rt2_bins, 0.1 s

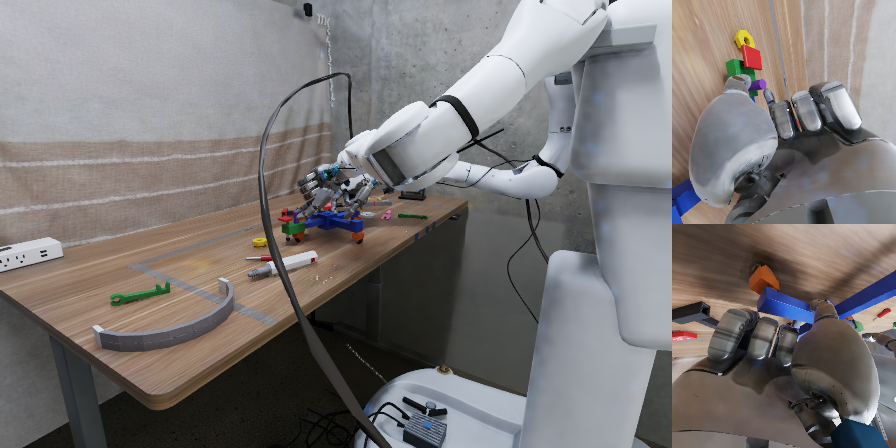R 547 -40 48, 10 44 -89, -98 21 0, 24, tips -48 -146 233, -46 -178 233, -20 -142 134, 1 -143 131, 21 -149 123. L 589 130 83, 60 60 -53, 75 -66 9, 26, tips -65 147 219, -64 182 219, -32 149 122, -11 151 120, 9 157 112. Camera -16 916 329, 50 -82 -27, -85 -52 0

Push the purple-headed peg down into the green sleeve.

0 128 128 128 128 128 128 255 128 128 128 128 128 128 128 128 128 128 128 128 128 128 128 121 123 136 127 128 127 177 128 128 128 128 128 128 128 128 128 128 128 128 128 128 128
